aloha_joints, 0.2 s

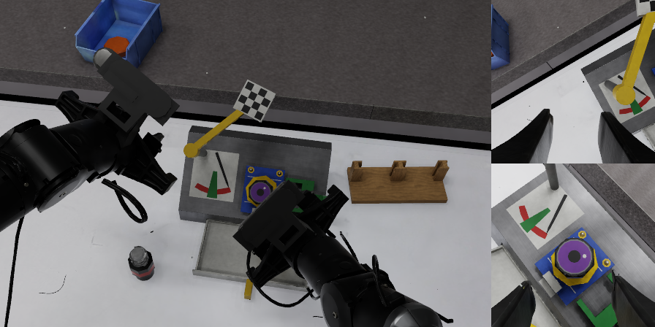R joints 36 103 -51 13 -19 -38, 392 -21 125, 74 46 -49, 67 -59 45, 54. L joints -27 88 -68 25 29 -13, 408 153 239, 75 -10 -65, -40 -85 -33, 33. Camera 18 -46 758, 57 10 -81, 18 -98 0
[-0.470, 1.539, -1.190, 0.444, 0.509, -0.235, 0.33, 0.636, 1.798, -0.889, 0.221, -0.325, -0.671, 0.54]

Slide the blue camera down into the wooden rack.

[-0.470, 1.539, -1.190, 0.444, 0.509, -0.235, 0.34, 0.642, 1.819, -0.888, 0.217, -0.384, -0.649, 0.55]
